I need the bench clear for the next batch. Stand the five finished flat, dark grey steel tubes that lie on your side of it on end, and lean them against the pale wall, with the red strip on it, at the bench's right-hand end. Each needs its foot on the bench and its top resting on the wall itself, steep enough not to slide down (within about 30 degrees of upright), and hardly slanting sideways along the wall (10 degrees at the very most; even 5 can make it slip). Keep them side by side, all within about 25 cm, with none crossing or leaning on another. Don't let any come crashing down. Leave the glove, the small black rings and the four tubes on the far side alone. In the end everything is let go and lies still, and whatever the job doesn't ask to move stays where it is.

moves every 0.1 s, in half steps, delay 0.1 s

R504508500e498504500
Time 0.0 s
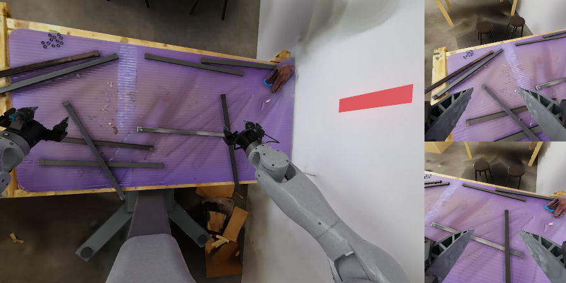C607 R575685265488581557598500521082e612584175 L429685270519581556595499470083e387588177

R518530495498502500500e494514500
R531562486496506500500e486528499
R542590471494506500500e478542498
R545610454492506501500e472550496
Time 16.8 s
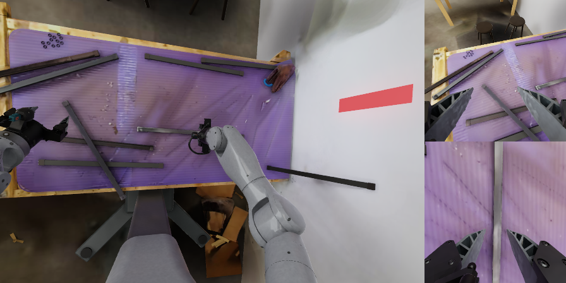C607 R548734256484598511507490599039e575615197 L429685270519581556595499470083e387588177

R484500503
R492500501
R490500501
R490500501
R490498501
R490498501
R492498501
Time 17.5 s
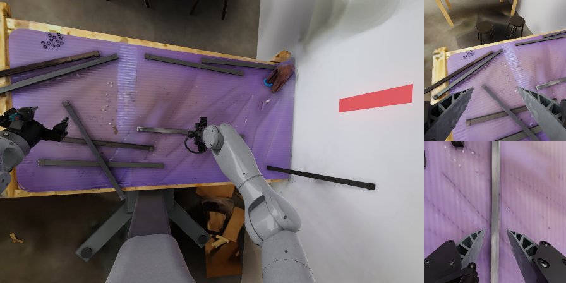C607 R547734257484598511507490599039e573615198 L429685270519581556595499470083e387588177

R494500500
R494500500
R496500500
R494500500
R494500500
R494500500
R492500501
R492510503
R494520502
R494518502
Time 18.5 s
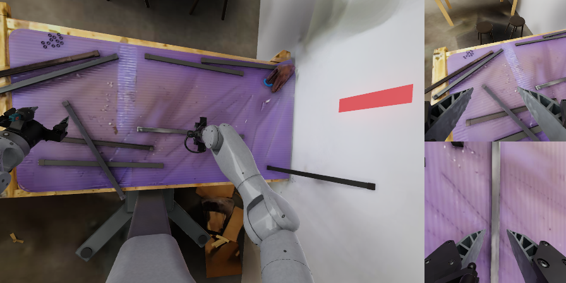C607 R547736257483598511507490599039e571615199 L429685270519581556595499470083e387588177

R492516503
R494518502
R494518502
R492512501
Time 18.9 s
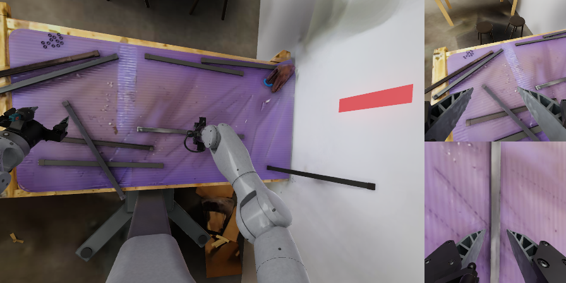C607 R547739257483598511507490599039e566616202 L429685270519581556595499470083e387588177

R492510503
R494510502
R494506502502498500461
R494502502502498500461
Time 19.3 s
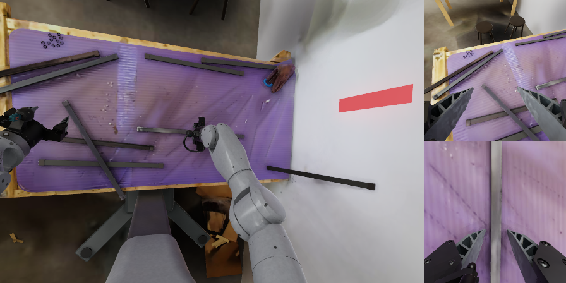C607 R546741257484598511507490599025e562616203 L429685270519581556595499470083e387588177

R496500500500500500475
R496500498500500500481
R496500498500500500481
R498500498500500500481
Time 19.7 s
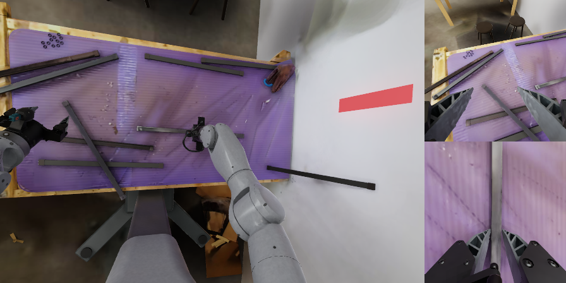C607 R545741258483598512506489599020e563616203 L429685270519581556595499470083e387588177

R502490498
R502478498
R506482498
R510482497
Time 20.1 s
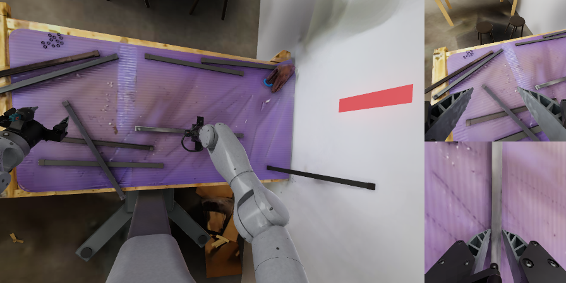C607 R545738258483598512506489599020e566616201 L429685270519581556595499470083e387588177

R506476496
R506482500
R508494497
R508500495
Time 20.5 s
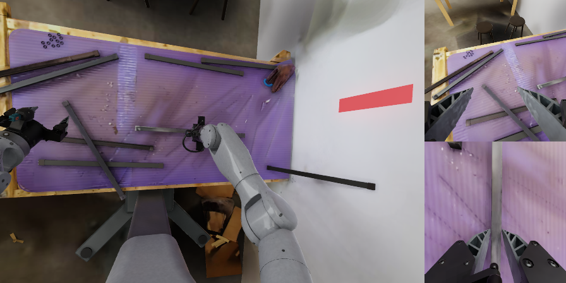C607 R545735258483598512506489599020e571615199 L429685270519581556595499470083e387588177

R504500498
R504500498
R504500498
R504500498
R506500498
R506500498
R504500500
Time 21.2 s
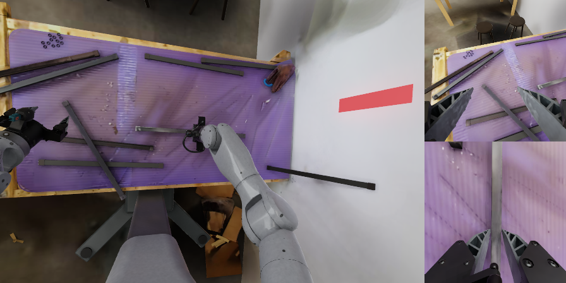C607 R545735257483598512506489599020e571615199 L429685270519581556595499470083e387588177

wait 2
R512494505500498498490e506496504
R541474517499494490490e525486508
R581446536498490480490e549470514
R616416549500486470490e572454519
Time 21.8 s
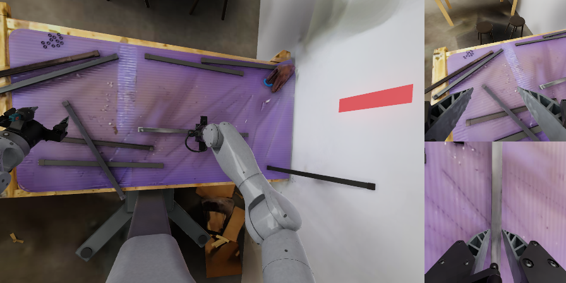C607 R552730259489599509502491600020e577612200 L429685270519581556595499470083e387588177

R642392545497486464490e588436517
R657374530495488458490e597422511
R663362509495492456490e598412502
R653358484493498458490e595406489
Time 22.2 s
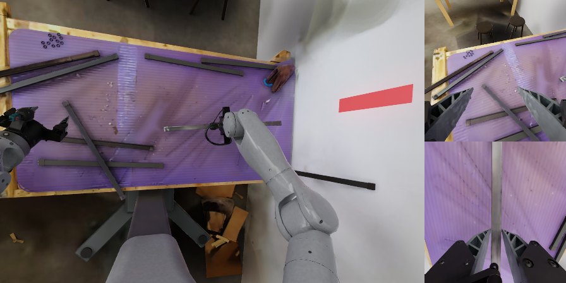C607 R580707263516599504492497600020e592599201 L429685270519581556595499470083e387588177

R641362459491504461490e585406479
R618374447489506467490e572412472
R594394441490508473490e556424470
R566418449494508480490e540440473
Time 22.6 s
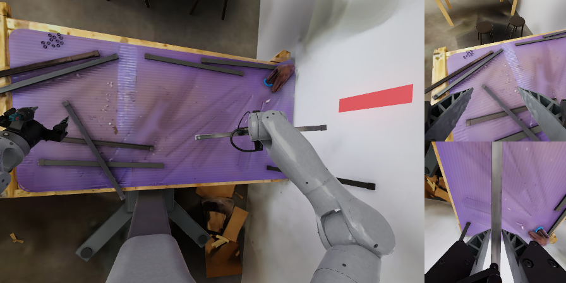C607 R602683253538592495497507600020e606584198 L429685270519581556595499470083e387588177

R540450467497506488490e525462480
R519478486e511482491
R508494499
R504498502
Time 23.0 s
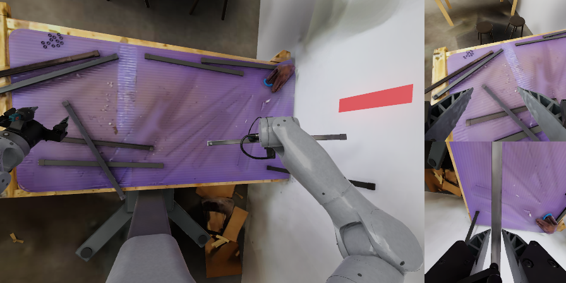C607 R607677248542590492500509600020e610578195 L429685270519581556595499470083e387588177

hold
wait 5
R502500500e500502498
R512504505504498496490e498508494
R525510508505498490490e495520490
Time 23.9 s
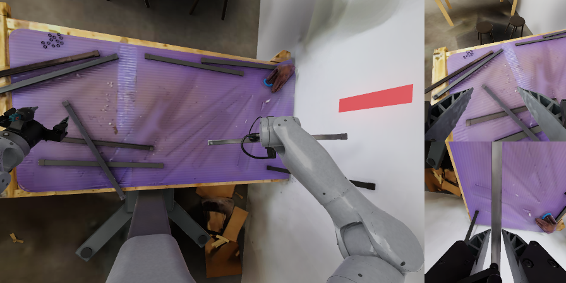C607 R608677250544590494499507600020e610579194 L429685270519581556595499470083e387588177

R534518503507498483490e491530487
R540524501507498481490e488540481
R547526490506500477490e486546475
R558526477506504475490e483548465
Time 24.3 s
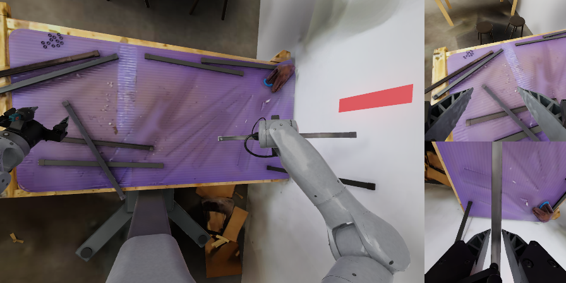C607 R620679252558582501498500600020e608585190 L429685270519581556595499470083e387588177

R565528463504504474490e483550457
R576524446502506470490e482548451
R581520428500508470490e482544445
R580516414498510470490e483538441
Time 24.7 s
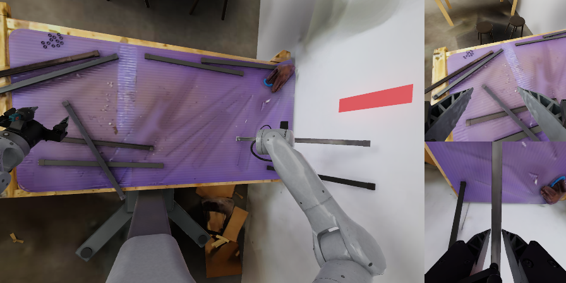C607 R635680246573568503500496600020e606592183 L429685270519581556595499470083e387588177

R579510406494510470490e484532443
R569504406492510473490e484526447
R558500415492508477490e486518453
R541500431495506484490e489512463
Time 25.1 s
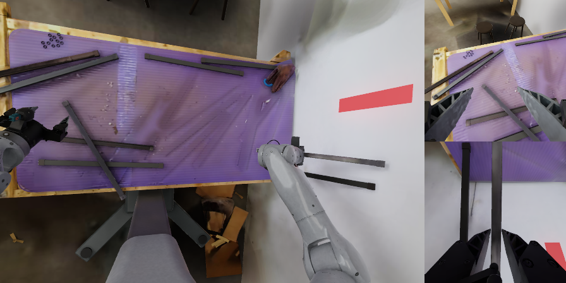C607 R652679231586551497505498600020e603597173 L429685270519581556595499470083e387588177

R522504452495504492490e492508475
R506506475e495506488
R495506492
R494504498
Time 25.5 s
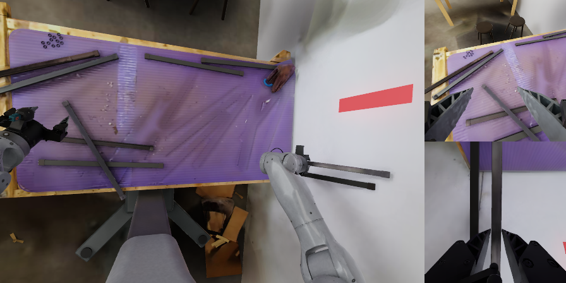C607 R657678223589545494507500600020e603598169 L429685270519581556595499470083e387588177

R494504498
R494506498
R494506498
R494504498
R496504498
R496504498
R496504498
R496504498
R496504498
R496504498
R496502498
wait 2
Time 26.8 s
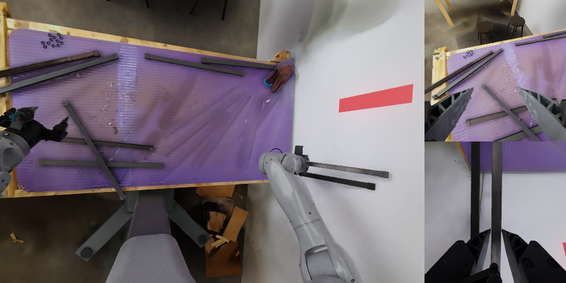C607 R656679223589546494507500600020e602599169 L429685270519581556595499470083e387589177

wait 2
L500510500500494498500e504508498
L504540496500480496500e520532494
L511580481499462492500e539562489
L525618456495448490500e561584483
L536644425487440491500e581596478
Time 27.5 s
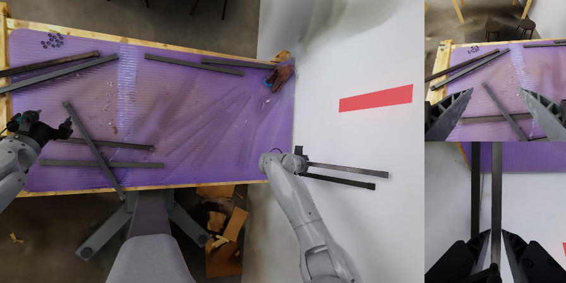C607 R656679223589546494507500600020e602599169 L429698268506580560600496495083e394598175

L554650396479438494500e596594476
L568640372476440496500e602582476
L578616368474448498500e597566478
L573586380476460500500e581548484
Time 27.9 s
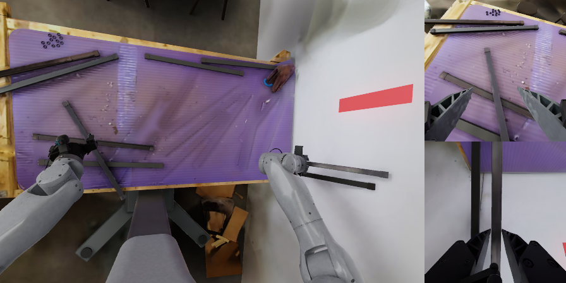C607 R656679223589546494507500600020e602599169 L439725245485588545593497538083e410613172

L552548424484476501500e553528490
L525520466494492500500e524512496
L508506493
L500502498
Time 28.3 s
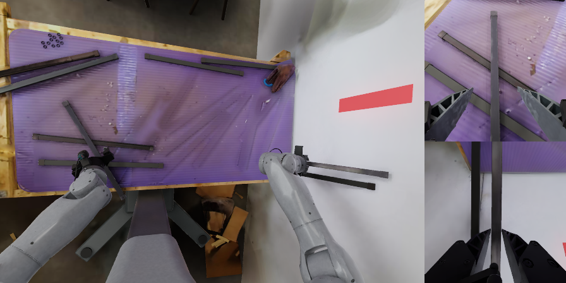C607 R656679223589546494507500600020e602599169 L446731235480590538588500547083e419618170

hold
hold
hold
R508504499500500500507 L502508500500500500463
R514508499 L502518500500500500463
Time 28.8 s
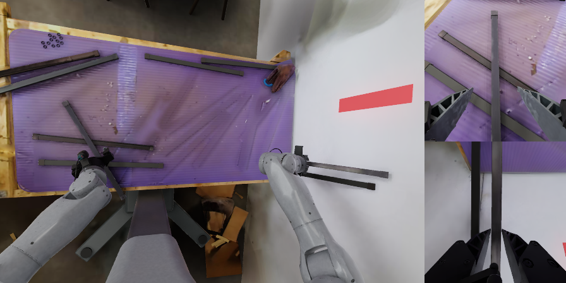C607 R656679223589546494507500600020e602599169 L446732235480591538588500547070e420618170

R516510499 L502522500500500500476
R516510501 L502522502500500500494
R510506501 L500512502
R508506501 L500510502
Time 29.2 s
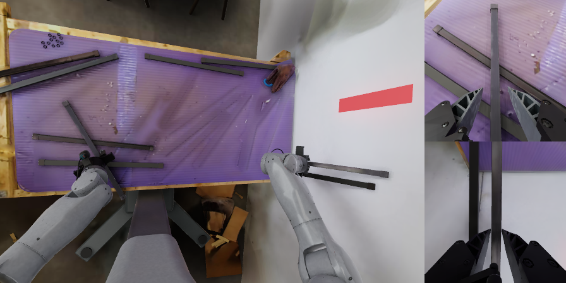C607 R659681223589545494507500600020e602599169 L446735235480591537588500547046e422619171

R510508501 L500514502
R510508501 L502514502
R508506499 L502510502
R508506499 L502508502
